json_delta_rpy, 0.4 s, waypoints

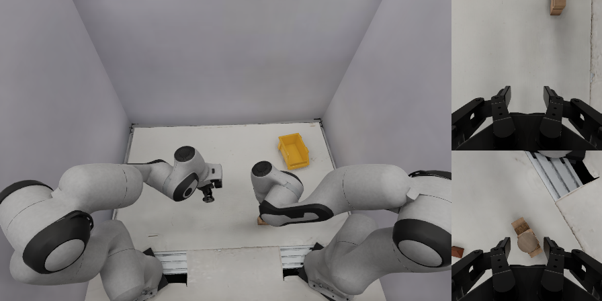R 208 -163 128, -13 -22 -97, -87 50 0, 50. L 288 89 171, 1 -22 -97, -100 -1 0, 50. Camera -151 49 1168, 55 -2 -84, -3 -100 1

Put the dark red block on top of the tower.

{"right": {"position": {"x": 9.2, "y": 5.9, "z": 31.6}, "rotation": {"roll": 0.6, "pitch": 0.5, "yaw": -0.3}}, "left": {"position": {"x": 0.0, "y": 0.0, "z": 0.1}, "rotation": {"roll": 0.0, "pitch": 0.1, "yaw": 0.0}}}
